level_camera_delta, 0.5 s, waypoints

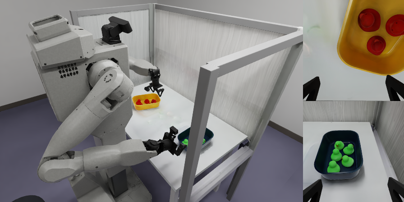R 161 780 729, 77 34 54, 58 -2 -81, 89. L 45 826 1324, 10 99 7, -58 1 81, 89. Camera 966, 0 56 83, 100 0 0

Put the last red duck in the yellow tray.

R500500500500500500500 L502497499502499500501
